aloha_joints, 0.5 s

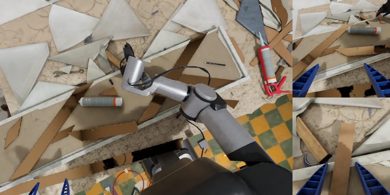R joints -68 -17 38 -59 155 -82 148, 574 -96 77, 46 -13 -88, -28 -96 0, 63. L joints 34 37 72 -130 -75 -82 -54, 243 416 275, 76 -30 -58, -38 -93 -1, 102. Camera 313 -40 795, 9 -5 -100, -49 -87 0
[0.592, 0.651, 1.249, -2.277, -1.316, -1.423, -0.945, 1.00, -1.182, -0.294, 0.664, -1.035, 2.710, -1.432, 2.582, 0.62]

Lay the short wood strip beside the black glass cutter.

[0.592, 0.651, 1.249, -2.277, -1.316, -1.423, -0.945, 1.00, -1.186, -0.292, 0.664, -1.028, 2.708, -1.434, 2.580, 0.21]
